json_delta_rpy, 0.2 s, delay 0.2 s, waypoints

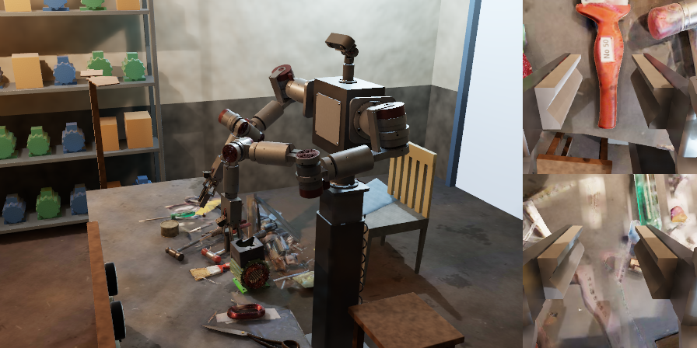R 514 -135 82, 48 -7 -88, -12 -99 2, 38. L 513 266 60, 3 2 -100, 11 -99 -1, 37. Camera 943 1736 899, -32 -88 -34, -94 35 0

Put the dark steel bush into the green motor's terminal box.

{"right": {"position": {"x": -15.3, "y": -32.6, "z": -27.0}, "rotation": {"roll": 1.6, "pitch": 8.8, "yaw": -14.2}, "grip": 0.48}, "left": {"position": {"x": 0.1, "y": -0.3, "z": 0.2}, "rotation": {"roll": 0.0, "pitch": -0.4, "yaw": 0.1}, "grip": 0.46}}
